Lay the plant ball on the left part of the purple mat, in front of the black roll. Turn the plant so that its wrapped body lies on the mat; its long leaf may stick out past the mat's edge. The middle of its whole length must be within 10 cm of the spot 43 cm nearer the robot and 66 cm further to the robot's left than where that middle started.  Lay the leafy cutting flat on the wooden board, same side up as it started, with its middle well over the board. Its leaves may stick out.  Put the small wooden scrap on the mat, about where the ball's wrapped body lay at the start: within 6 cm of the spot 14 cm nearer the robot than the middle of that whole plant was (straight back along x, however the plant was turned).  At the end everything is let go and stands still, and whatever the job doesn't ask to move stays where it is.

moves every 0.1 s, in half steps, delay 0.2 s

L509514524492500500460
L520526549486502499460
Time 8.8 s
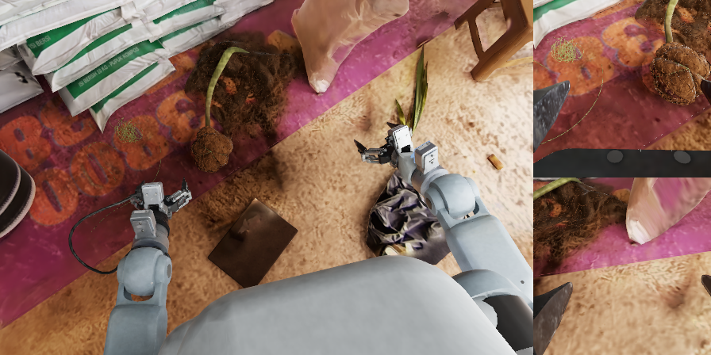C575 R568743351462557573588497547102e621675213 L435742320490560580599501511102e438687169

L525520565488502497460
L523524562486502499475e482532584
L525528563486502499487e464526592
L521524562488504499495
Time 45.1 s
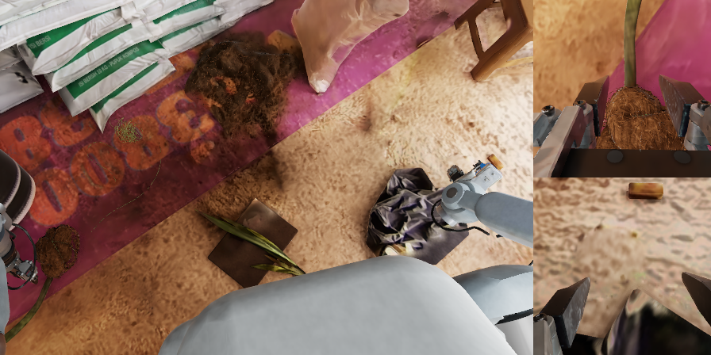C575 R650778327548579537564497423077e643643256 L342764252492593464405503530042e390667204

R542502525502506498500e495516493
R551510527500504500500e493520492
R563506530502506500500
R547502518
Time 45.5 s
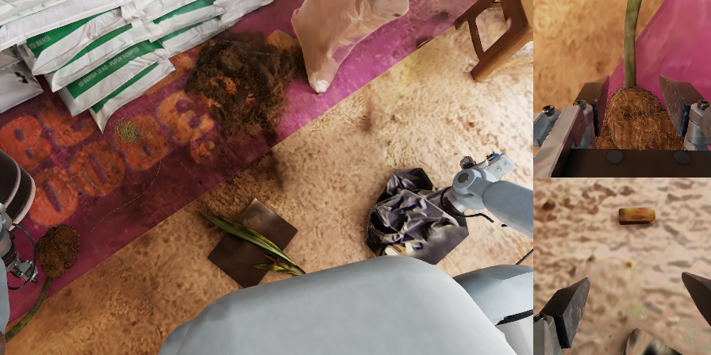C575 R660778333551579535559499419077e643645256 L342764252492593464405503530042e390667204

R532512515
R524522513
R522522511
R520516511
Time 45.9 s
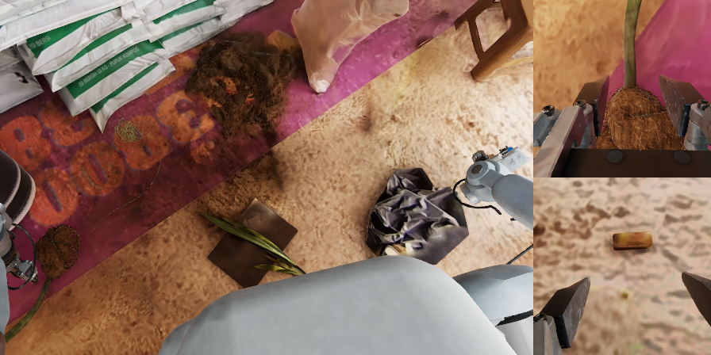C575 R669780337551578535557499418077e641648256 L342764252492593464405503530042e390667204

R515514507
R513512507
R509512504
R509512504
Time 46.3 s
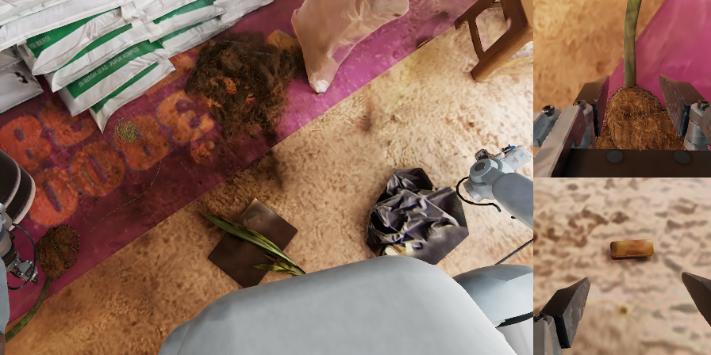C575 R673783339552578535557499418077e640651257 L342764252492593464405503530042e390667204

R509512504
R507510504
R504508501
R498506498
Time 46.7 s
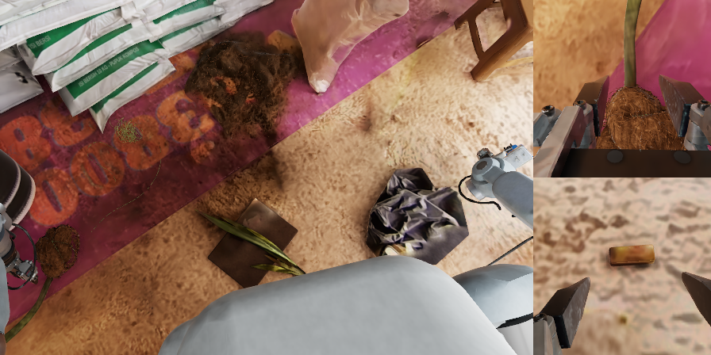C575 R675784340552578535557499418077e639653257 L342764252492593464405503530042e390667204

R497504497
R497504497
R497504497
R497504497
R497504497
R497502497
hold
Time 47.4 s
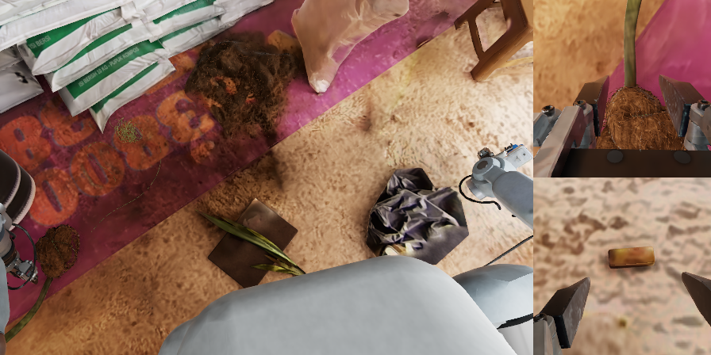C575 R675785341552578535557499418077e638654258 L342764252492593464405503530042e390667204

hold
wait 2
R514520509
R525538516
R529538517500504500500
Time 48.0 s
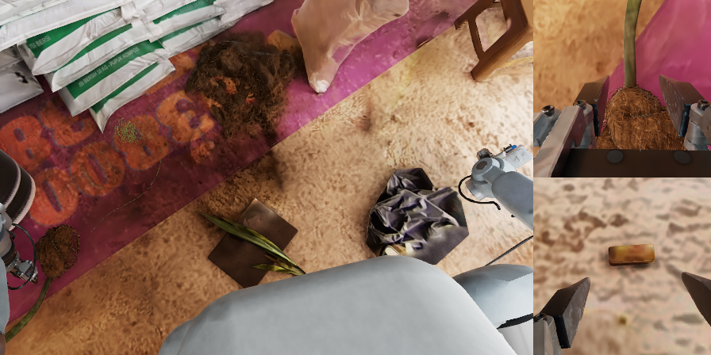C575 R675786341551578535557499418077e638655258 L342764252492593464405503530042e390667204

R524518511
R520512512
R516516512
R512518509
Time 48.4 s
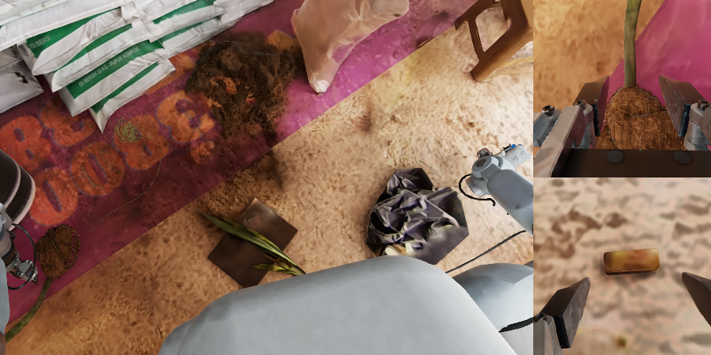C575 R679792343552579534556499417077e633662260 L342764252492593464405503530042e390667204

R515512507
R513510507
R510510508
R509512508
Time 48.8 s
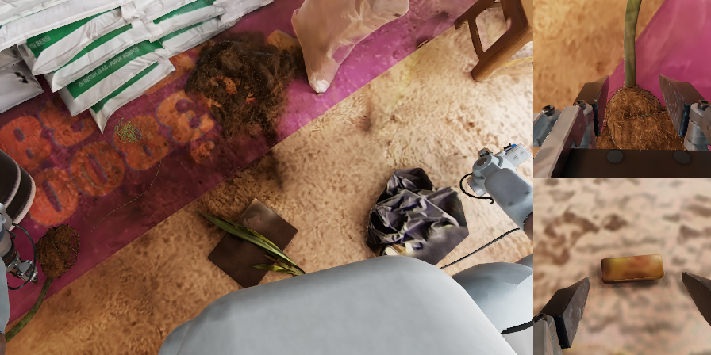C575 R682796344552579534556499417077e630665262 L342764252492593464405503530042e390667204

R509510508
R509506506
R505502505
hold
